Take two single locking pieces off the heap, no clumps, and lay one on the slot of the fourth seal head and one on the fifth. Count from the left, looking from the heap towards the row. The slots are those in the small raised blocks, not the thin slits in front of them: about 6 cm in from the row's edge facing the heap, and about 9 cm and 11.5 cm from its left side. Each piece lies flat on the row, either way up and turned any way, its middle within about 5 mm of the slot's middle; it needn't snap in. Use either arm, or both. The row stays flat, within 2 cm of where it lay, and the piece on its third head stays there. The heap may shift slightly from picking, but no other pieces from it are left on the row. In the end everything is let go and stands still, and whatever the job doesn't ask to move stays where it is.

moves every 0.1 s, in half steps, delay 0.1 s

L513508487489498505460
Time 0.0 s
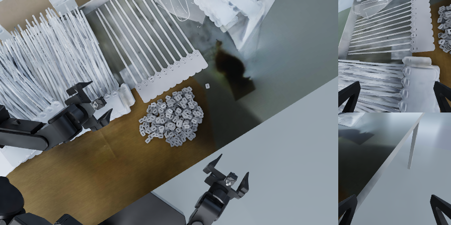C579 R557790260553537576582501443099e497788156 L452762310545562565554539425099e358743293

L524514478479496512460
L556512463475498510460
L564514462475496510463
L551514475483496504479
L544512480489500511493
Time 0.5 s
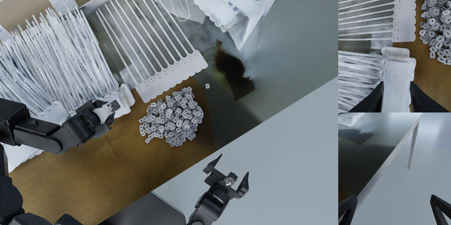C579 R557790260553537576582501443099e497788156 L461767301536579551555526421026e376743301

L544526466478498518500
L542510482492504515500e618404562
L555508477491504509500
L544534460474496515500
L549518473485498509500e586480509
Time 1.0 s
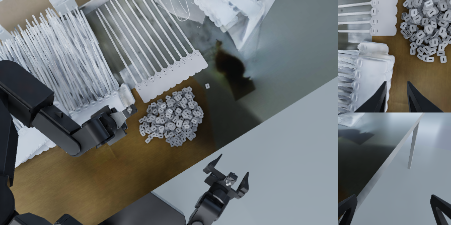C579 R557790260553537576582501443099e497788156 L468775291522592532555515418027e400725315

L554508479489498507500e580480504
L551518475481496512500
L547520475485496509500
L546524479483494506500e551514489
L539540470476494514500e546518487
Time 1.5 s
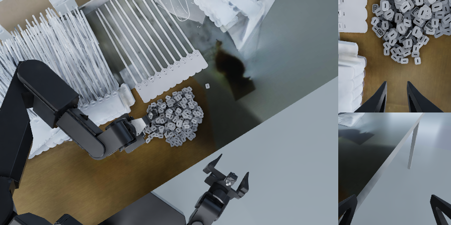C579 R557790260553537576582501443099e497788156 L477780283511598516556507417027e415726315

L546526483485494507500
L532534483485496505500
L517542490485494507500
L513540491487494507500e515510493
L517522496492496503500e520488500
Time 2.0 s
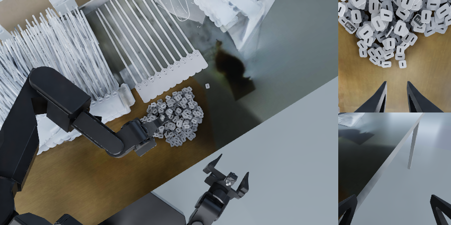C579 R557790260553537576582501443099e497788156 L483789278504600502559499419027e420730312

L515508508
L515508510
L512514503
L510516499e516492500
L509520495e518492500
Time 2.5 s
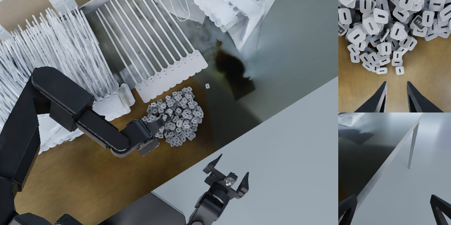C579 R557790260553537576582501443099e497788156 L484792278505600501560498420027e422730312

L510512503
L515500508
L514500505
L514502503
L512502503
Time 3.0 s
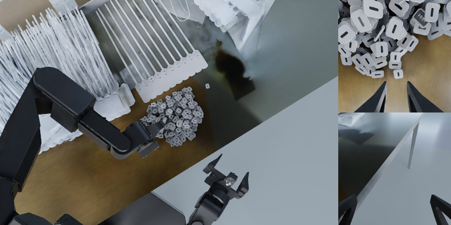C579 R557790260553537576582501443099e497788156 L484794278504600503559500419027e423730312

L510500501
L510500501
L510500499
L510500499
L510500499
L508500501
L508500501
L506500501
L506500501
L508500501
L506500501
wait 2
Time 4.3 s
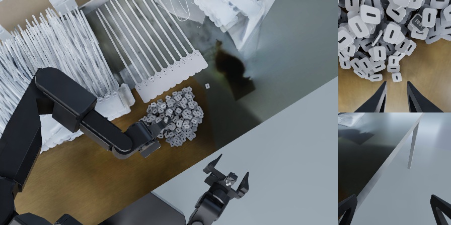C579 R557790260553537576582501443099e497788156 L485794279504600503559500419027e424730312

hold
L502502500
L502504498
L502506498
L502508498
L500510498
L498510496
L497510494e504500498
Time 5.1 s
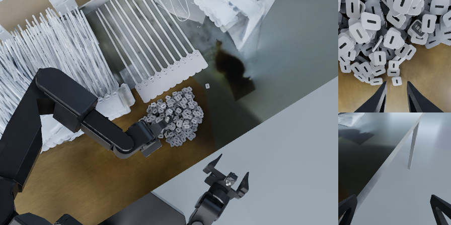C579 R557790260553537576582501443099e497788156 L486795279505600504559500419027e424730311

L497510494e504500498
L496508498
L500506500
L498508498
L498508498
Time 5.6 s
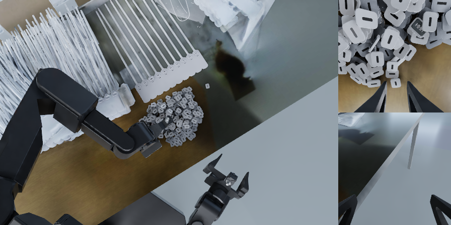C579 R557790260553537576582501443099e497788156 L486796279505600503559500419027e424731311

L496510498
L496510496
L494512495
L495514493
L495514493
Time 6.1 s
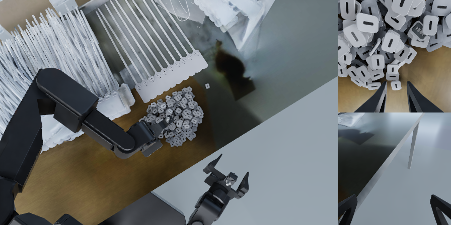C579 R557790260553537576582501443099e497788156 L486797279505600503559500419027e424731311

L495514493
L500500500500500500500
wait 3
L500502500500500500495
L500502500500500500495
L500504500500500500489
L500504498500500500492
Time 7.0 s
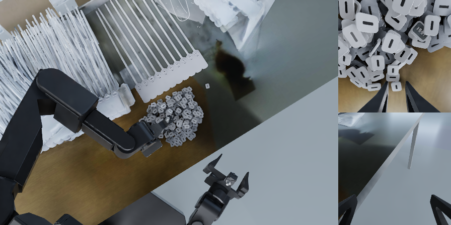C579 R557790260553537576582501443099e497788156 L486797279505600504559500419019e424731311

L498504498500500500490
L498504498500500500494
L498504498
L498504496
L498504496
L498504496
L498504496
L496504496
L496504496
L498504496
L498504496
L498504496
L496504496
L496504496
L498504498
L498496498
L498488500
L500460504
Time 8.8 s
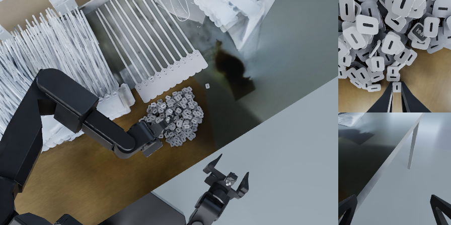C579 R557790260553537576582501443099e497788156 L486797280505600504560500420011e425730311

L501436506
L510430535
L512442558
L502454577
L495470568502492502500e474448519
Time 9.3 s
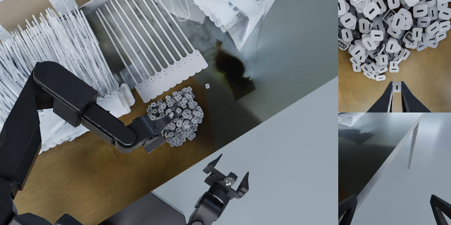C579 R557790260553537576582501443099e497788156 L489786285505600502556499417011e424722314

L498480574502492500500e478452516
L504488583
L494496602504492502500
L492494582504490502500
L496490580504490502500
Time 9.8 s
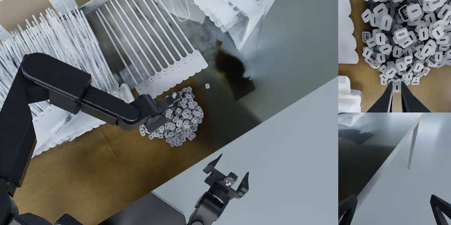C579 R557790260553537576582501443099e497788156 L491785299505600502557499418011e420715316

L502490581
L500488600504490500500
L494486584504490500500
L494486580502490500500e489468507
L499488584500494500500e495468506
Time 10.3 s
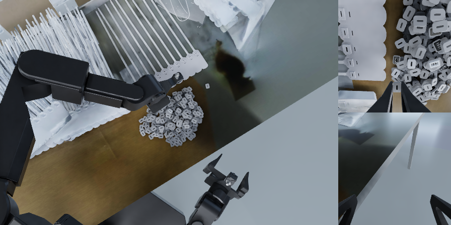C579 R557790260553537576582501443099e497788156 L493785312504600501556499417011e419713317

L499486604506492501500
L498490578504490500500
L497500566502492500500
L504504559
L504506559
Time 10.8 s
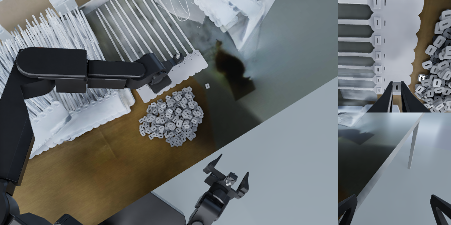C579 R557790260553537576582501443099e497788156 L494786328504600502557499418011e420710317

L504502537
L504510521
L503518512
L501522508
L498526504e512504497
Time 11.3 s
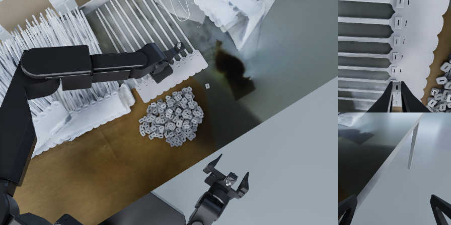C579 R557790260553537576582501443099e497788156 L495788336505600504559500419011e423710317

L496518500e510498499
L496512502
L502508504
L502510504
L500512502
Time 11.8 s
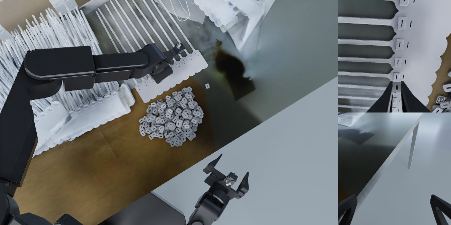C579 R557790260553537576582501443099e497788156 L495791337505600504559500419011e424711316

L496514498
L496516498
L496512496
L496510496
L498506496
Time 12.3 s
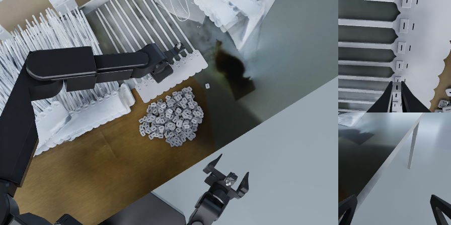C579 R557790260553537576582501443099e497788156 L495793338505600504559500419011e425712316

L496506496
L496506496
L496506496
L496506496
L496506496
L498506496
L498504496
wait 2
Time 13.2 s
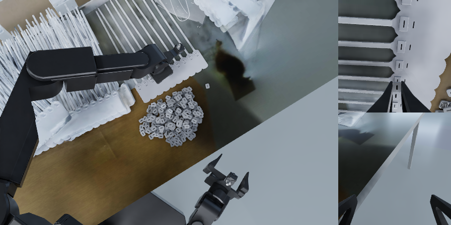C579 R557790260553537576582501443099e497788156 L495794337505600503559500419011e425712316

hold
L500504498
L500506498
L500508498
L500508498
L502506500
L502506500
L502506500
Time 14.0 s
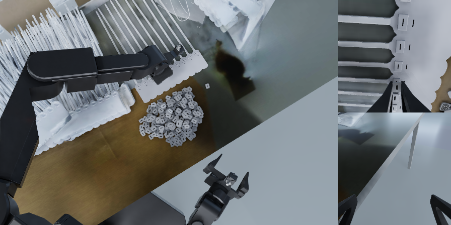C579 R557790260553537576582501443099e497788156 L495795337505600503559500419011e425713316

L500506500
L500504502
hold
hold
hold
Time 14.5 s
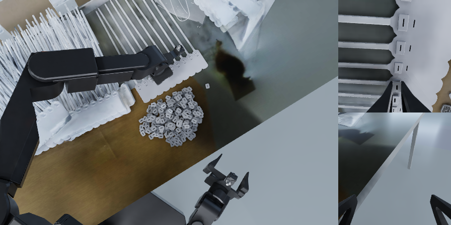C579 R557790260553537576582501443099e497788156 L495796337505600503559500419011e425713316

hold
L500500500500500500516
L500500500500500500516
L500500500500500500511
hold
hold
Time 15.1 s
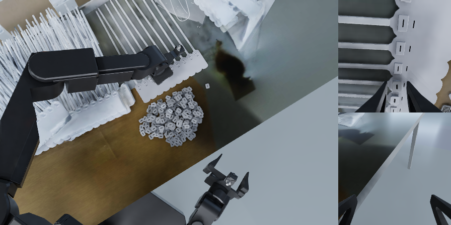C579 R557790260553537576582501443099e497788156 L495796337505600503559500419026e426713316

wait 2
L500494500
L500486500
L500474500500502500509
L502462502500502500509
L516442502505510492505
L530422503508516485500
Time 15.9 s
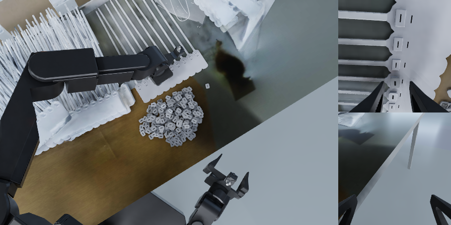C579 R557790260553537576582501443099e497788156 L496793335504600502557499418034e426712316

L548432501510518481500
L558454502510516483500
L563468494507516487500
L579474492510516485500
L583474494510516483500
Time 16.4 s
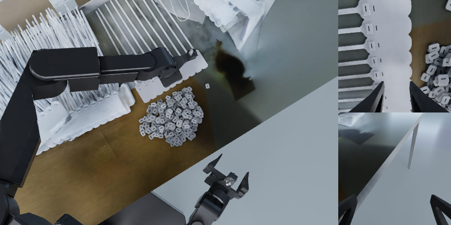C579 R557790260553537576582501443099e497788156 L507787332516599505544497410034e429709315

L572478499508514485500
L570484499507512487500
L572488499509512487500
L573488495507514487500e544512478
L561502496505512488500e540518478
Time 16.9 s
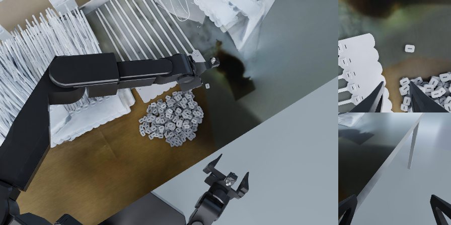C579 R557790260553537576582501443099e497788156 L528784328530595508527500404034e441711311

L546516499501504490500
L532522503505504494500
L518512506
L507512507
L503518506
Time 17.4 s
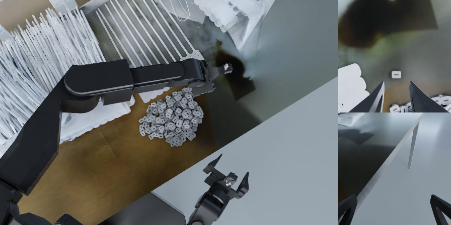C579 R557790260553537576582501443099e497788156 L537787327537593508523499403034e449714306

L502524504
L502522498
L502510502
L502508504
L501510506
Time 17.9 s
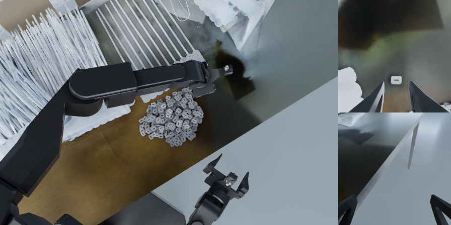C579 R557790260553537576582501443099e497788156 L538791327536593508523499403034e451716305

L502514502
L500514502
L500510502
L500504504
L500502504
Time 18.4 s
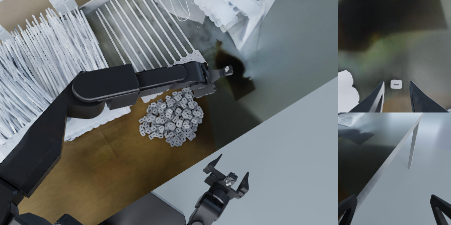C579 R557790260553537576582501443099e497788156 L538794327536593508523499403034e452717304

hold
hold
hold
hold
hold
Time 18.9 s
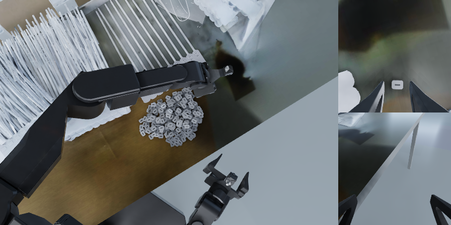C579 R557790260553537576582501443099e497788156 L538794327536593508523500403034e453717303

hold
L500502500
L500506498
L500508498
L500508498
L500506500
L500504502
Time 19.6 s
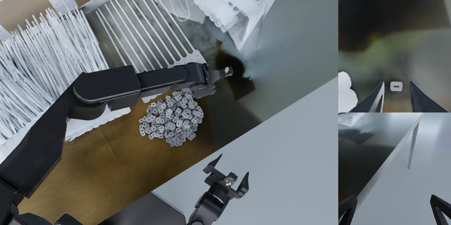C579 R557790260553537576582501443099e497788156 L538796327536593508523500403034e453718303

L500504502
L500504502
L500504500
L498506500
L500500500
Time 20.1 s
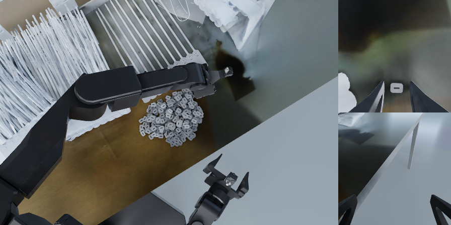C579 R557790260553537576582501443099e497788156 L538796327536593508523500403034e453719303

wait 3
L500500500500500500492
L500502500500500500492
L500502498500500500488
L500504496500500500493
L500504496500502500488
L500504496500502500492
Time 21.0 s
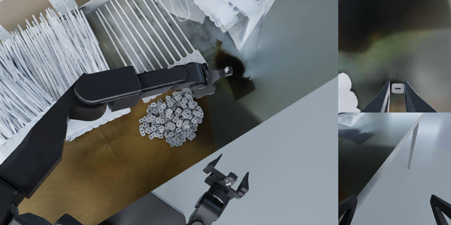C579 R557790260553537576582501443099e497788156 L539796327536593509523500403015e454719302

L500504498
L498504498
L498504498
L500504496498500502507
L500504496
hold
L498504498
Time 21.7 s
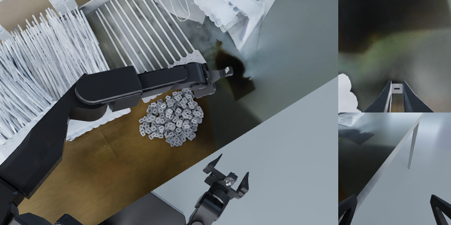C579 R557790260553537576582501443099e497788156 L539796328536593509522500403015e454718302

hold
L498504496
L498504496
L498504496
L498496496
L498488498
L494466499500496498500
L492444501
L464426514498498496500
L437412542501492494500
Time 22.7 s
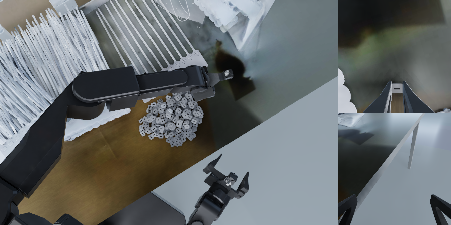C579 R557790260553537576582501443099e497788156 L536793325534594509525500403015e449717305

L423432548501492494500
L424460537500494496500
L438476518
L440480516498498498500
L431482527e421500522
